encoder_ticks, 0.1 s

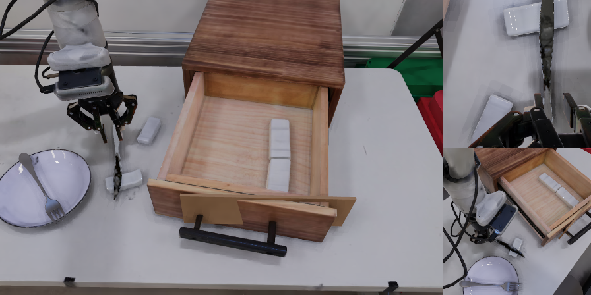R joints 45 47 154 -88 119 92 76, 463 208 52, -7 -5 -100, -61 79 0, 27. Camera 111 -216 607, 58 27 -77, 43 -90 0
2562,2581,3796,1044,3402,3096,2912,27

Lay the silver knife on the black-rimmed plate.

2558,2582,3796,1043,3400,3091,2910,28
